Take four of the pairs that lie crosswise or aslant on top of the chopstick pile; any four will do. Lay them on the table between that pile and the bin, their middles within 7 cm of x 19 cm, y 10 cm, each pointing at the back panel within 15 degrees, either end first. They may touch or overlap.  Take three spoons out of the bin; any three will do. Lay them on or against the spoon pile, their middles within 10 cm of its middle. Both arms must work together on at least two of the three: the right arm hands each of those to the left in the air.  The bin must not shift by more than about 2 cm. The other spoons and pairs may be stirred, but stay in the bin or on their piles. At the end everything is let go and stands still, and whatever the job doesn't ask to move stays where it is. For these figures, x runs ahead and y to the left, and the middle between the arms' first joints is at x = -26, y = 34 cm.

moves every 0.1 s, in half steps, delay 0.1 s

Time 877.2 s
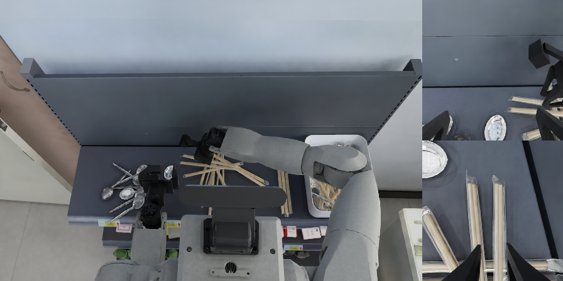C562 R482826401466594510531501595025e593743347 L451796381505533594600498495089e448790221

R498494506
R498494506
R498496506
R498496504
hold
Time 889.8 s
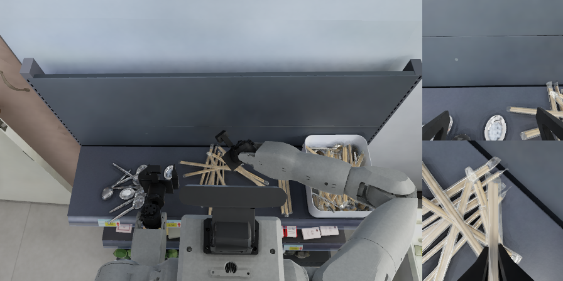C562 R515817394479593531578497562009e622745329 L451796381505533594600498495089e448790221

R578498496502536502492
R580504488498538502492
R582514478496538500492e543484463
R579520474496536500492e541482465
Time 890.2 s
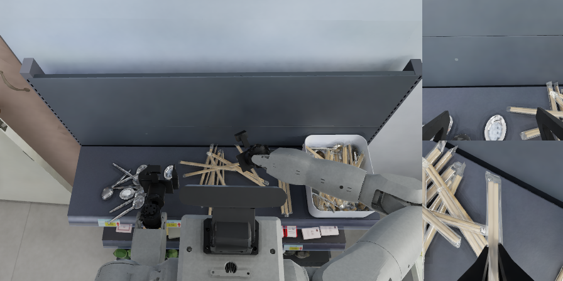C562 R530817393487592536592498539009e630743322 L451796381505533594600498495089e448790221

R580512482498536500492
R580502490500538500492
R580512486500536500492
R574520482498532502492
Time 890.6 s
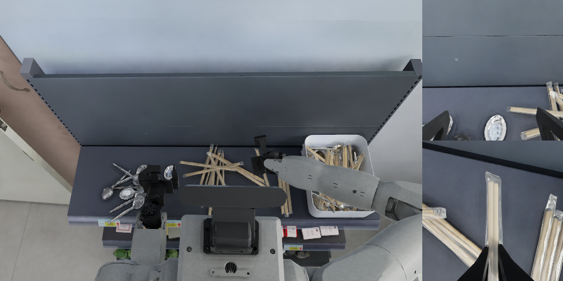C562 R545819390495593537599499514009e637740315 L451796381505533594600498495089e448790221

R558524481496524500492e524482480
R540530487498512498492e514486492
R524524503
R516518510502504500492
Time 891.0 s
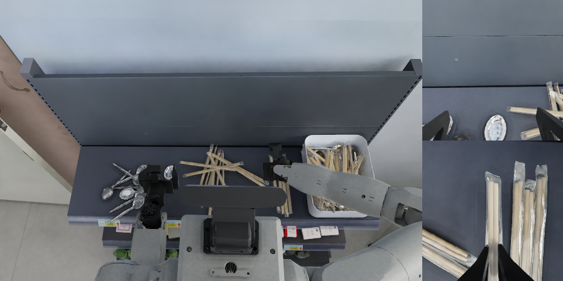C562 R555825385500594535600499501009e641739310 L451796381505533594600498495089e448790221

R516522504
R512520502
R510518498500502500492
R508518496
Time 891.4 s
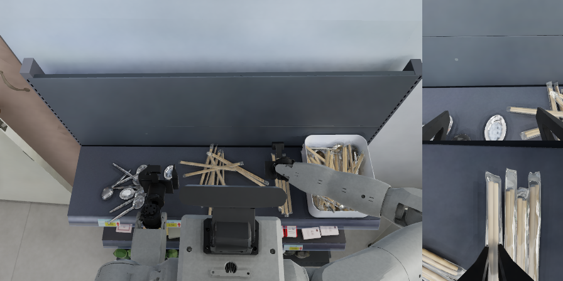C562 R558827387501593536600500499009e641739310 L451796381505533594600498495089e448790221

R508516498
R512518498
R510514498500502500492
R506510498
